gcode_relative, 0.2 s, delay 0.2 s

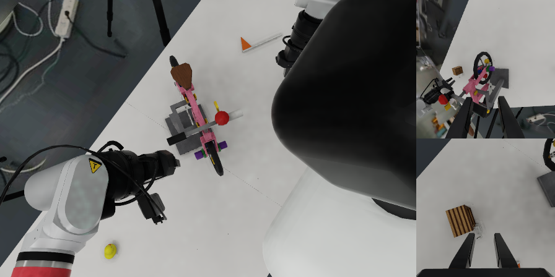R 160 -319 134, -17 37 -91, 83 55 7, 32. L 286 133 304, -40 -31 -86, 53 69 -49, 41. Camera 187 109 928, 9 -13 -99, -82 -57 0

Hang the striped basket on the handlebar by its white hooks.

T1 G91 G1 X-21.7 Y3.6 Z-6.3 A-7.1 B-5.0 C6.8 S31.4
T2 G91 G1 X4.0 Y38.7 Z-19.8 A3.4 B5.9 C16.2 S41.0
